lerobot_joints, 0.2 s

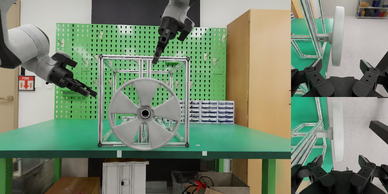R joints 25 35 -21 -76 36 108 41, 708 -43 390, -1 38 -92, -100 0 1, 85. L joints -6 56 29 -74 -79 86 87, 706 205 246, 0 -87 -50, -100 -1 1, 85. Camera 129 8 239, 100 -2 0, -2 -100 2
{"right_j1.pos": 24.9, "right_j2.pos": 35.3, "right_j3.pos": -21.1, "right_j4.pos": -75.9, "right_j5.pos": 36.1, "right_j6.pos": 108.3, "right_j7.pos": 41.0, "right_grip.pos": 99, "left_j1.pos": -5.8, "left_j2.pos": 56.4, "left_j3.pos": 28.8, "left_j4.pos": -74.5, "left_j5.pos": -78.9, "left_j6.pos": 86.3, "left_j7.pos": 87.2, "left_grip.pos": 100}

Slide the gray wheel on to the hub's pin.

{"right_j1.pos": 24.9, "right_j2.pos": 35.6, "right_j3.pos": -21.1, "right_j4.pos": -75.3, "right_j5.pos": 36.0, "right_j6.pos": 108.1, "right_j7.pos": 41.5, "right_grip.pos": 100, "left_j1.pos": -5.8, "left_j2.pos": 56.9, "left_j3.pos": 28.7, "left_j4.pos": -74.0, "left_j5.pos": -79.0, "left_j6.pos": 86.7, "left_j7.pos": 87.1, "left_grip.pos": 100}
